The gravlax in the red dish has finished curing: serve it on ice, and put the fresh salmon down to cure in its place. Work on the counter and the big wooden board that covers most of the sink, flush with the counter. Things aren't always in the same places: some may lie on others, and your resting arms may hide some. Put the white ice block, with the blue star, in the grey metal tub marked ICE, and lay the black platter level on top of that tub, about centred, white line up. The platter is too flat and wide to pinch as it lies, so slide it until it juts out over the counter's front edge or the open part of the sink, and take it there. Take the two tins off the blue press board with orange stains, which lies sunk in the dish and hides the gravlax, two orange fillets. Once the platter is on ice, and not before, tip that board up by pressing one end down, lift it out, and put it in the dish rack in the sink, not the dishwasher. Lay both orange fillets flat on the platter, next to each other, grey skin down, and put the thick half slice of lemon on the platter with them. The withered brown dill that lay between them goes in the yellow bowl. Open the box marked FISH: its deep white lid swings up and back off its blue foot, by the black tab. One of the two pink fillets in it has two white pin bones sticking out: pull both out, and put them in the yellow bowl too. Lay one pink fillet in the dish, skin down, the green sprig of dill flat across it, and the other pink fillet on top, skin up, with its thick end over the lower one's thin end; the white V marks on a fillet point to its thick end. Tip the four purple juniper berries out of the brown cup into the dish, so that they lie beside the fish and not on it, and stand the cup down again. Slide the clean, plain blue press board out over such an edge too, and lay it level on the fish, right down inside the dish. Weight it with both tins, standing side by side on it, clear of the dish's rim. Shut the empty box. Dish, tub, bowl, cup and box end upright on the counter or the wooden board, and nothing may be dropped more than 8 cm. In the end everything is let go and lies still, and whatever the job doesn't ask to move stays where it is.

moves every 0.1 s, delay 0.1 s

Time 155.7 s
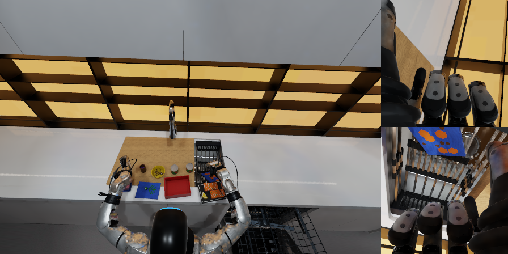C545 R538711364483599497517500401051e562685296 L401703362416553511520512597065e416688290

L507502470517508489500
L506498470518508488500
L506496472518508489500
L507487478522507488500
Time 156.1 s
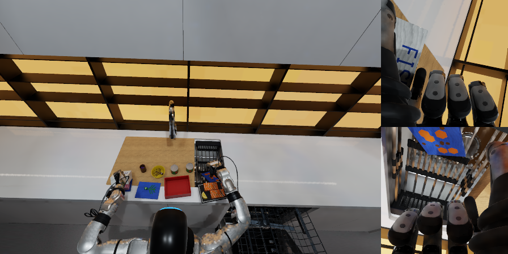C545 R538711364483599497517500401051e562685296 L398713346422560519525503597065e410685270

L503481478524506490500
L498482475521506495500
L498498475515506497500
L499506479511506498500
